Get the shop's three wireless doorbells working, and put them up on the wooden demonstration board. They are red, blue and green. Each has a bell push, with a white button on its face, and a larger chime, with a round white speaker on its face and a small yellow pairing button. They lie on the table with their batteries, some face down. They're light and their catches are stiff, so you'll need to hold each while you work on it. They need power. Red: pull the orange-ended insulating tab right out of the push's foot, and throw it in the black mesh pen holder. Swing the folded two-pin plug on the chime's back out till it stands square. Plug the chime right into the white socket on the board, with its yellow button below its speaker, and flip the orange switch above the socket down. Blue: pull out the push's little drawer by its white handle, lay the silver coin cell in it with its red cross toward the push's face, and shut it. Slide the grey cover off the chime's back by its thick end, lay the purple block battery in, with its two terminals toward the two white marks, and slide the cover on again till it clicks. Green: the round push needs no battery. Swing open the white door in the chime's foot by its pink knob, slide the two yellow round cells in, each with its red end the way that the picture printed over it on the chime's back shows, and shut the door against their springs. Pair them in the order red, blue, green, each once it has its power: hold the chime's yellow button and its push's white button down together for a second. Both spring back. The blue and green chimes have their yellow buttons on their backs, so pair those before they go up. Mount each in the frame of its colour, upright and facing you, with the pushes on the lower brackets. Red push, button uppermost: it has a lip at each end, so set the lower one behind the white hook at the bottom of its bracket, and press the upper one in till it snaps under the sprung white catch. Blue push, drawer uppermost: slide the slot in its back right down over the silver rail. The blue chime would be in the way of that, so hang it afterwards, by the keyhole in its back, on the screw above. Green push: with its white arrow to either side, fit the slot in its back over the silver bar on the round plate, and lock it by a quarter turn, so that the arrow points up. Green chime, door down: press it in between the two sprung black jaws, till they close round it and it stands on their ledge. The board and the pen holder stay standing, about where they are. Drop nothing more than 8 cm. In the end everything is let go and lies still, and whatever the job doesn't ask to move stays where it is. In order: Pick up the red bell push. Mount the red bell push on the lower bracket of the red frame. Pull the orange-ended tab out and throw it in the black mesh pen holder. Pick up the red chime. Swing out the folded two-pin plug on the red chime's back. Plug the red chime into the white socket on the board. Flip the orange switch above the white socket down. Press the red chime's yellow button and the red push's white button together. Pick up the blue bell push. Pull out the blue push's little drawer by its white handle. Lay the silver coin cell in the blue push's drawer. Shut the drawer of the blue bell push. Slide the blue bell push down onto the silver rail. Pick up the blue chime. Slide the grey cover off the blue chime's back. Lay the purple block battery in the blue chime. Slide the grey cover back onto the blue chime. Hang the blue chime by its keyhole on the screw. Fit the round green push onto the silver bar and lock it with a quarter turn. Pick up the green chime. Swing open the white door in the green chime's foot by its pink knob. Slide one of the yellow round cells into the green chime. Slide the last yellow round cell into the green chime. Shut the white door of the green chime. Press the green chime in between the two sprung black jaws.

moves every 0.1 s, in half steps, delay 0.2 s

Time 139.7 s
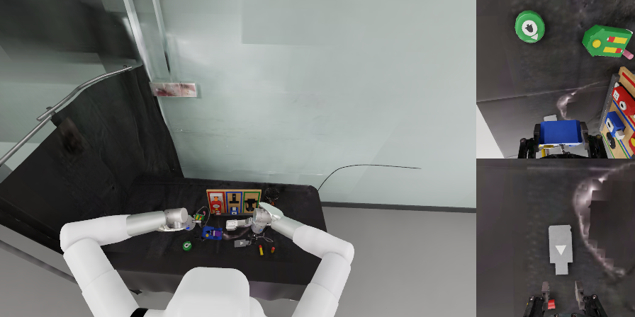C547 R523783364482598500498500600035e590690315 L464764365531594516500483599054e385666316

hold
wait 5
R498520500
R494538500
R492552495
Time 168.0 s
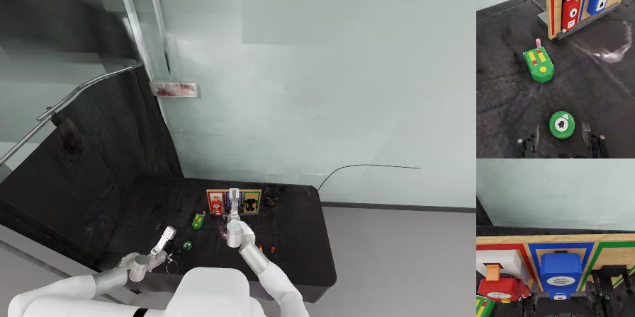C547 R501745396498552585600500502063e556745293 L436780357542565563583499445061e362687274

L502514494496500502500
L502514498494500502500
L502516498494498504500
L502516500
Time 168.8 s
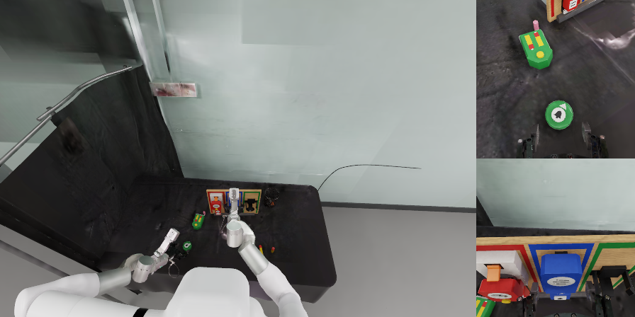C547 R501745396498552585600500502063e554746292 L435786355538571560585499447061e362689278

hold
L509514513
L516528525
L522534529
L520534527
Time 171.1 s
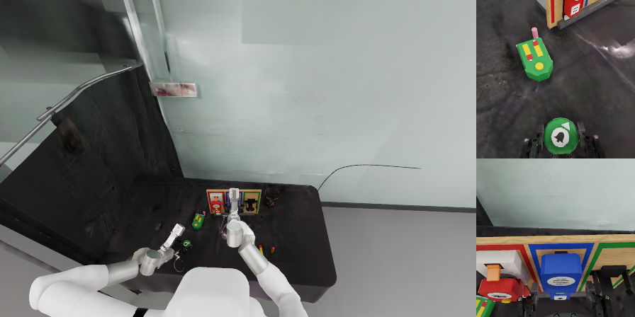C547 R501745396498552585600500502063e554746292 L440789362538571560585500447046e365692286

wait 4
L520490499498512502490
L540482496496526504490
L578486497496550506490
L604498498494568506490
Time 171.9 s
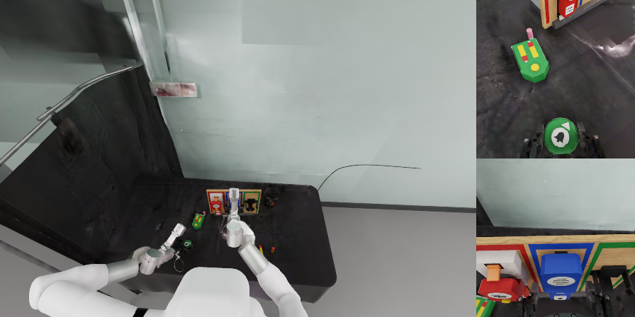C547 R501745396498552585600500502063e554746292 L442788361541572556581500442046e365692287

L614504501498574502490
L612504503500574500490
L608504497502572496490
L604502498503570492490e567526582
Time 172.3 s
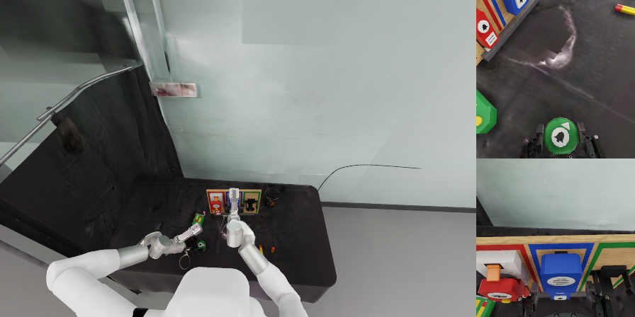C547 R501745396498552585600500502063e554746292 L463787359560574530546499411046e371693299

L572510500504548494490e553526555
L548512503502526494490
L520528497500512498490
L506540498
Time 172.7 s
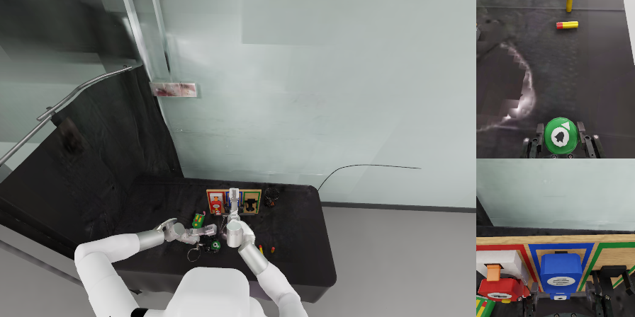C547 R501745396498552585600500502063e554746292 L481787359571571504506499400046e382697313

L500536496
L500526496
L500512498
L500508498
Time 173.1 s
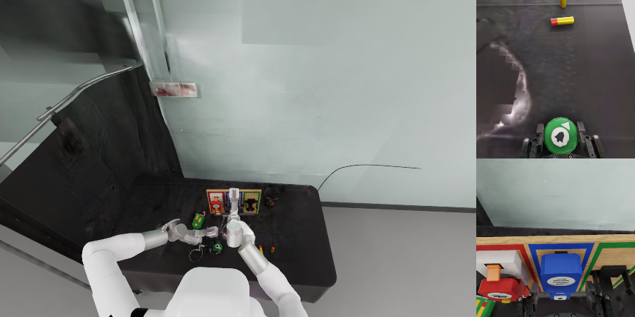C547 R501745396498552585600500502063e554746292 L482793359571570502503500400046e385700316

L500504498500500500514
L500504498500500500511
L500504498500500500508
L500504498
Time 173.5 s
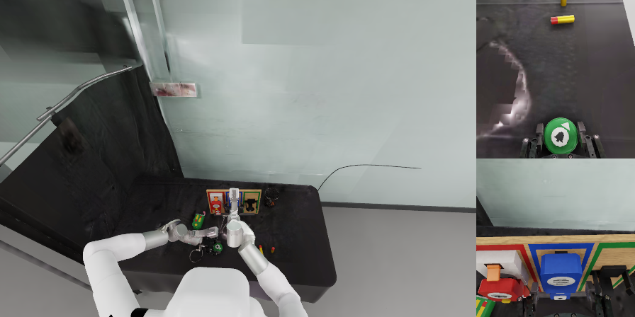C547 R501745396498552585600500502063e554746292 L482793359571570502503500400051e386700316

L500504498
hold
hold
hold
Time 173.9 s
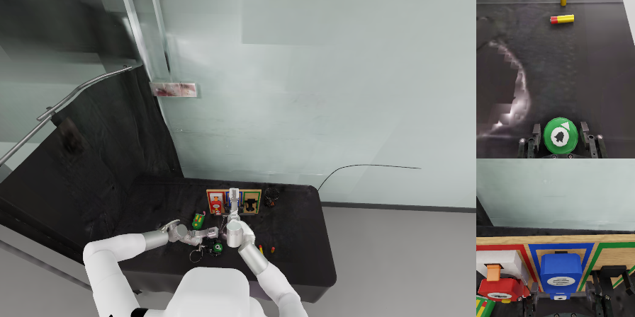C547 R501745396498552585600500502063e555746292 L482794359571570502503500400056e386700316

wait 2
R497496486501488490500 L494494500
R492494474503476480500 L488488499
R488502467506458462500 L478478499
R484510465507444449500 L472472500
R490516467511442443500 L464460506502492500500
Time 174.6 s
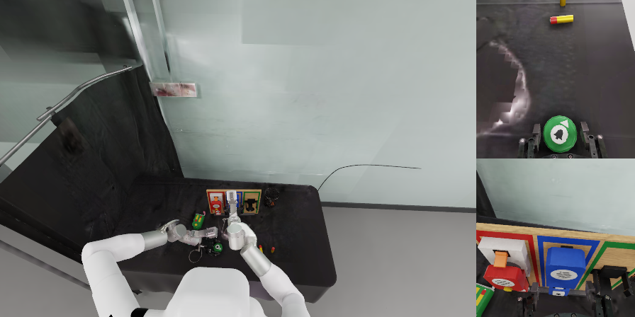C547 R499745392493552585598490515063e560744292 L481793358571570502503500400056e384699315

R490518471512444441500 L460450508502486500500
R490522471512446439500e592386560 L437430520504464496500
R490520473514446441500e574374564 L418414533508444494500
R493518478516444439500 L402414536511432487500
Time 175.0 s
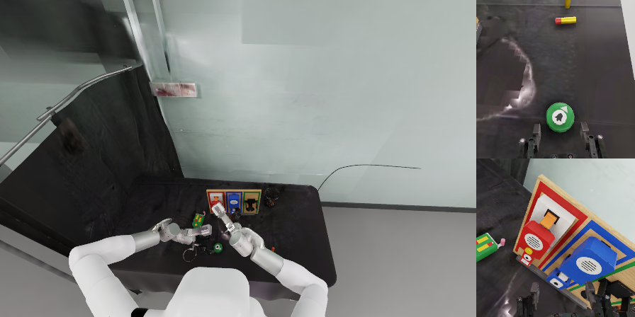C547 R495749384478553582573454550063e579731299 L474785359571570508511500401056e377695308

R493522478514446439500 L404416534513430483500
R493522478514446439500 L404426530511430477500
R491522477514446439500 L410430530512432475500
R491522479512444439500 L433454520511452481500
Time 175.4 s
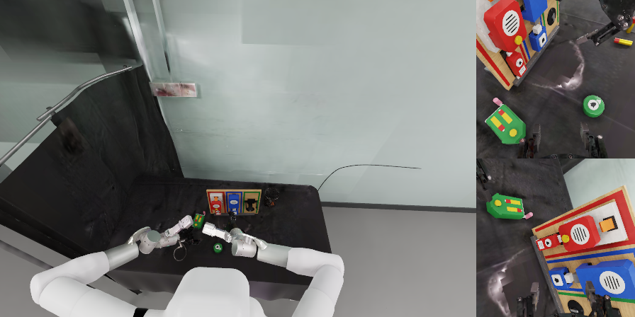C547 R493755378469557576524427564063e588707311 L455768368564561546556504417056e365689287

R489522479510444441500 L458472509507472486500
R493520484512444441500 L482488503502488492500
R491524483510442441500 L494498498
R493526482507442443500
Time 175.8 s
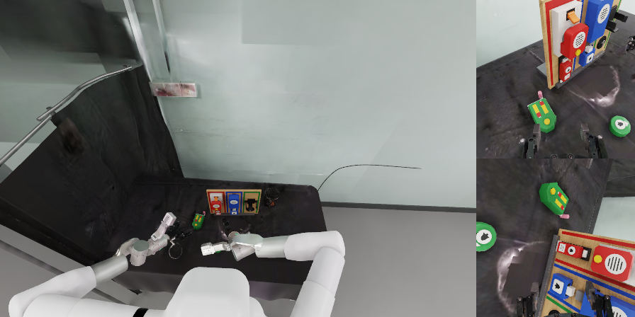C547 R490761372465566566467425557063e582683320 L443759372554549568578500438056e362686276

R493526484507442443500
R493526486505440446500
R491526485501438446500
R493528486497438448500e446474503
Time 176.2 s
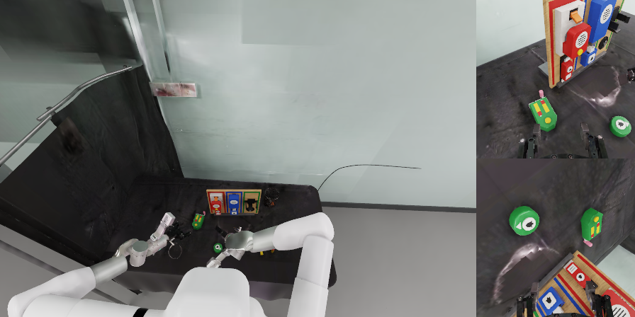C547 R487768366467578554421446530063e568665324 L442759372554549568579500438056e362686275

R491528487495438452500e458498507
R487534483487438459500
R483534479483436459500
R489534487484438461500e457532511
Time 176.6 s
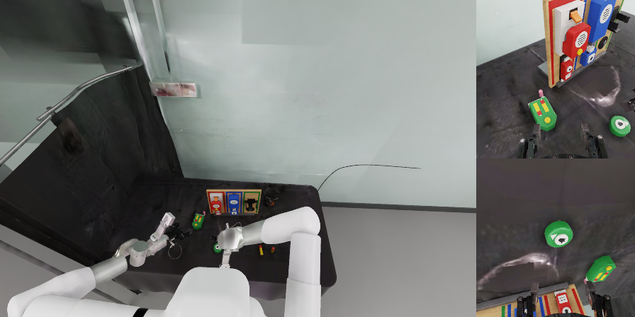C547 R485774361476590536403479488063e555659325 L442759372554550568579500438056e362686275

R487536489482440465500e467552516
R487536487481460481500
R486528493487476491500
R496514500496490494500
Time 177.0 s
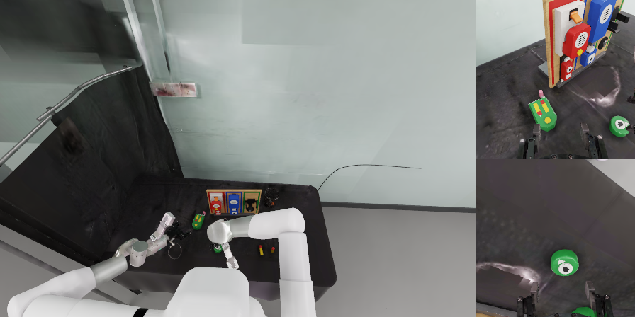C547 R483781357490598516414499448063e546664327 L442759372554549568579500438056e362686275

R500506502e508520505
R504502502e516516505
hold
hold
